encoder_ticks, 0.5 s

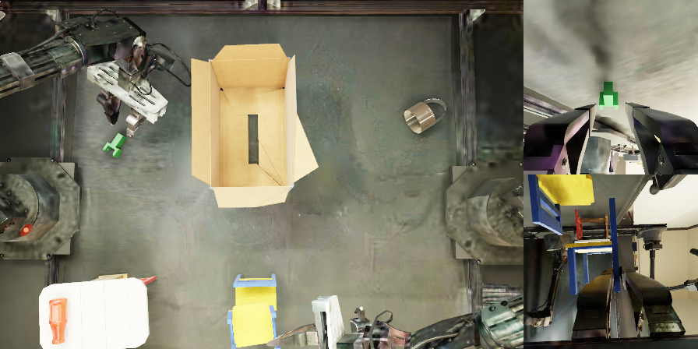R joints 38 2 33 82 -28 114, -218 -24 176, -11 88 -47, -99 -13 1, 6. L joints 46 17 23 -6 82 -8, 167 281 51, -46 31 -83, -54 -84 -1, 31. Camera -11 -10 848, 10 1 -99, 1 -100 -1
2477,2074,2418,2985,1734,3347,6,2574,2247,2310,1980,2984,1952,31

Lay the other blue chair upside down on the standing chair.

2496,2143,2392,3054,1689,3347,0,2574,2247,2310,1980,2984,1952,32
